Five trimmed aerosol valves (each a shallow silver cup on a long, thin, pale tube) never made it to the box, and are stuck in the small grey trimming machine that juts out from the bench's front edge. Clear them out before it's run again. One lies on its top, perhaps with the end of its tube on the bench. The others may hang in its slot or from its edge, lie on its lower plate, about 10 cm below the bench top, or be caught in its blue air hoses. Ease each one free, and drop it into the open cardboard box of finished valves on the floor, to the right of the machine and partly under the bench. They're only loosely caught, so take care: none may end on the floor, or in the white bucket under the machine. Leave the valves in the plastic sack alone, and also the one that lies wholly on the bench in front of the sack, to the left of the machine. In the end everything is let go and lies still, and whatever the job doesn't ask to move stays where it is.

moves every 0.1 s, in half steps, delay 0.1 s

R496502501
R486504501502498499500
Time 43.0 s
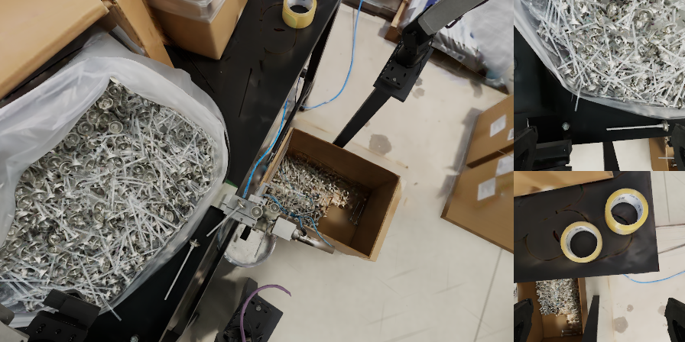C576 R556622430459588524553501585090 L422621222459587526552499585090

R468510501502496499500
R446518497504492499500
R425526496506490498500
R407532491509488498500
R391536483512488499500
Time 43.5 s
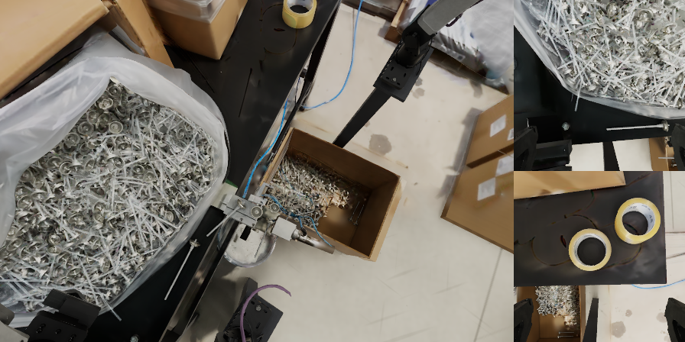C576 R547624428458588522546500589090 L422621222459587526552499585090

R375542472514488502500
R362546455516488505500
R354550436517488510500
R349554412518488511500
R350556387517488517500
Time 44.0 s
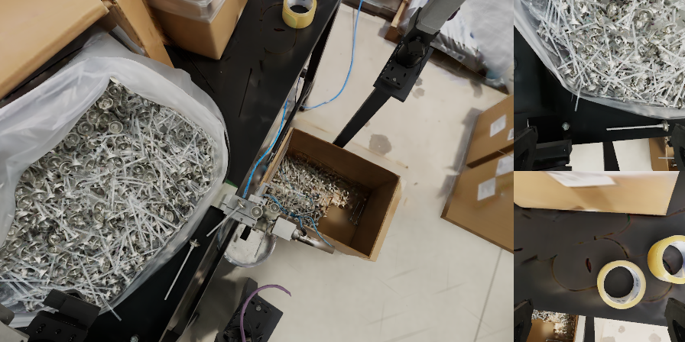C576 R522635415455587520531494595090 L422621222459587526552499585090

R354560362517488520500
R368562337515488524500
R382562316513488528500
R405564297511488532500
R432564285508490534500
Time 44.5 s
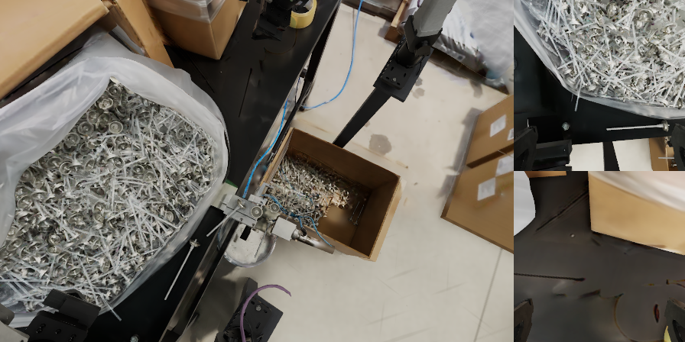C576 R499649384446583517514488598090 L422621222459587526552499585090

R458564278502490536500
R485562273498490538500
R511560279496492538500
R535558288490492537500
R555554304486492535500
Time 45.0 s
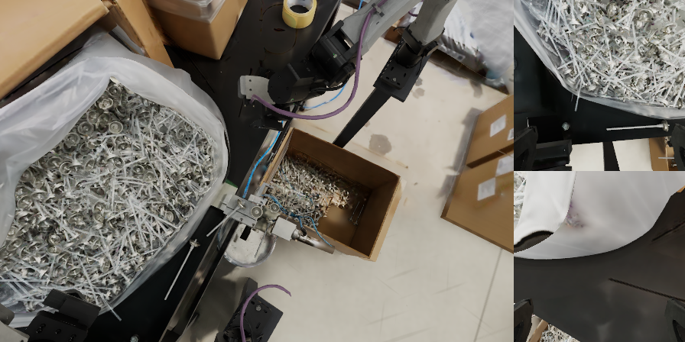C576 R495666333432573507496487599090 L422621222459587526552499585090

R571550324485494533500
R578544343484496532500
R584540364481496529500
R584536388482498526500
R575532413484500522500
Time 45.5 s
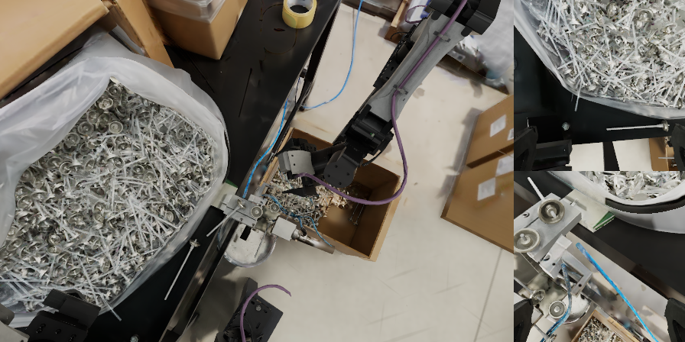C576 R516679291422561489481493598090 L422621222459587526552499585090

R563524434486502518500
R547518456489504515500
R527512480492506513500
R510508497495508511500
R499508508498510507500
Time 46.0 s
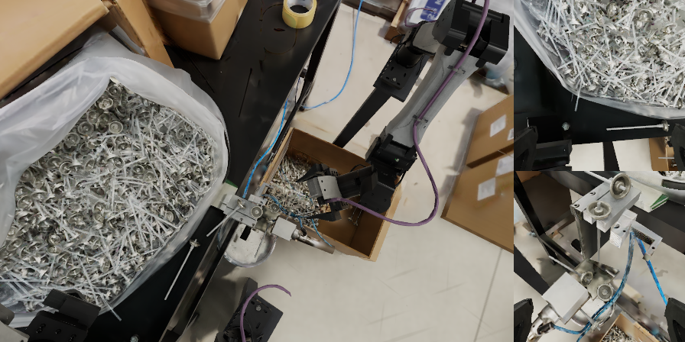C576 R528683278419555480476499597090 L422621222459587526552499585090

R497506510499508506500
R497508510501508504500
R497510510504506505500
R497510510504506505500
R499510508504506502500
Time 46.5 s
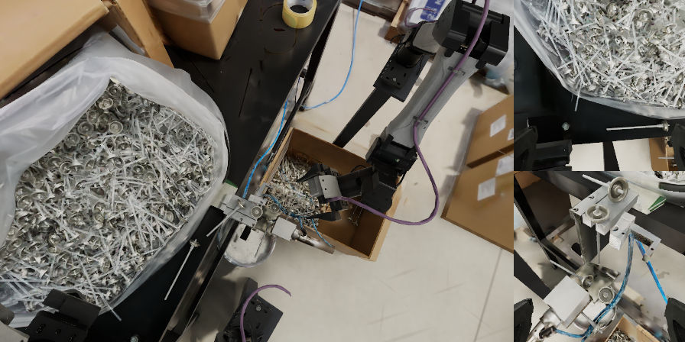C576 R528683278417552481478501598090 L422621222459587526552499585090

R502508506
R502504503
hold
hold
hold
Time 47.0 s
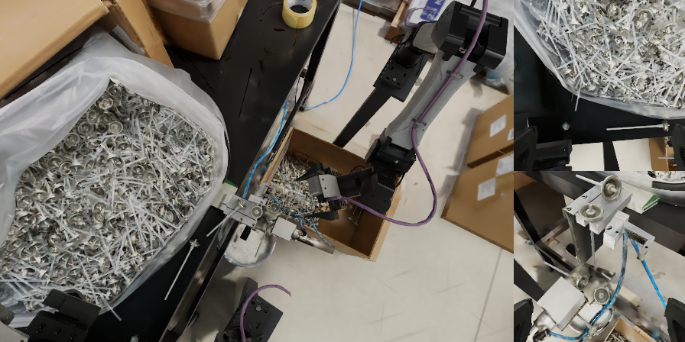C576 R528684279416551484481500598090 L422621222459587526552499585090

hold
hold
hold
R499498496
R499496496
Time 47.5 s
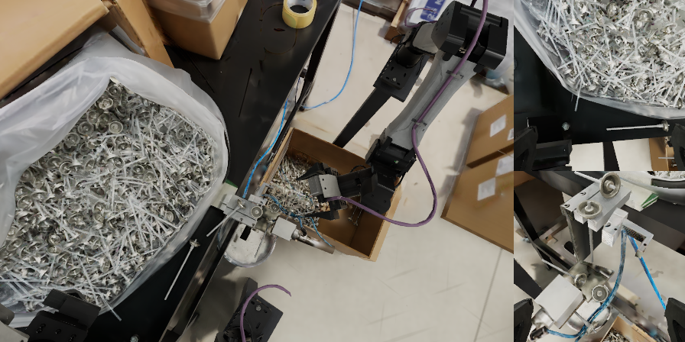C576 R528684279416552484481499598090 L422621222459587526552499586090

R486512488498504507460
R474528482495508514460
R458546474495514521460
R450552472495518526476
R451530474495516526486
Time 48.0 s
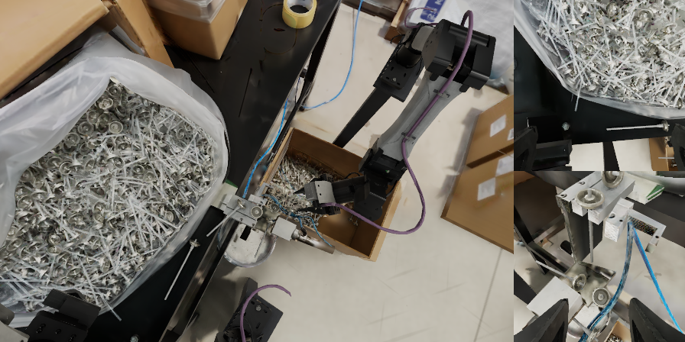C576 R525693277414549488485497599035 L422621222459587526552499586090

R447522475494516529500
R442518475494518532500
R443516477492516530500
R438524486496516525500
R435522493497514522500
